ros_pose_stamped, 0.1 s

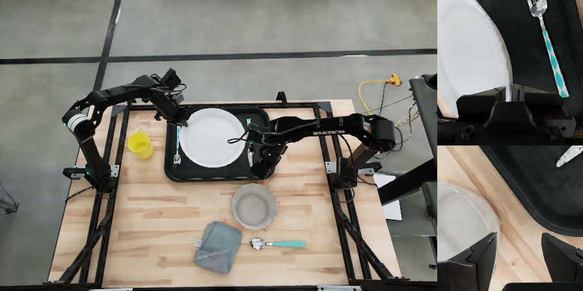R 17 -151 101, -27 17 -95, 74 -59 -32, 35. L 217 150 101, -22 -48 -85, 33 78 -53, 6. Camera -321 7 1024, 44 1 -90, -1 -100 -1
right_pose: {position: {x: 0.0167, y: -0.1514, z: 0.1010}, orientation: {x: -0.887, y: -0.432, z: 0.083, w: 0.138}}
right_gripper: {position: 0.0348}
left_pose: {position: {x: 0.2168, y: 0.1499, z: 0.1011}, orientation: {x: -0.191, y: -0.943, z: 0.267, w: 0.060}}
left_gripper: {position: 0.0061}

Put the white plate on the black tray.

right_pose: {position: {x: -0.0113, y: -0.1553, z: 0.1057}, orientation: {x: -0.855, y: -0.485, z: 0.093, w: 0.159}}
right_gripper: {position: 0.0358}
left_pose: {position: {x: 0.2252, y: 0.1428, z: 0.0644}, orientation: {x: -0.160, y: -0.949, z: 0.268, w: 0.052}}
left_gripper: {position: 0.0000}
